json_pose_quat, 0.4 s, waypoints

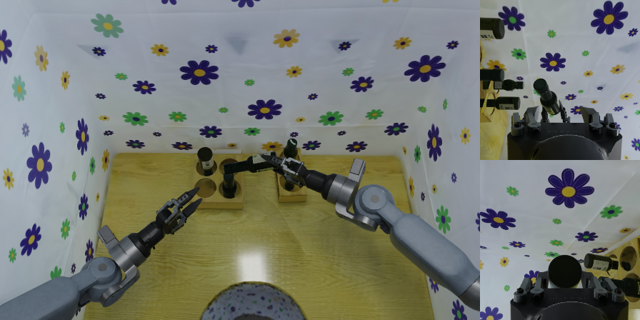R 527 -54 270, 52 84 -19, 7 -26 -96, 46. L 420 124 284, 69 -72 1, -1 0 100, 65. Camera 9 7 1182, 50 1 -87, 0 -100 -1
{"right": {"position": [0.527, -0.054, 0.270], "rotation": [0.594, -0.758, 0.137, -0.233], "gripper": 0.046}, "left": {"position": [0.420, 0.124, 0.284], "rotation": [0.658, 0.654, 0.262, 0.265], "gripper": 0.065}}

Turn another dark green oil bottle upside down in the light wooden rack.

{"right": {"position": [0.579, -0.033, 0.269], "rotation": [0.448, -0.853, 0.008, -0.267], "gripper": 0.002}, "left": {"position": [0.413, 0.129, 0.280], "rotation": [0.654, 0.657, 0.266, 0.264], "gripper": 0.066}}
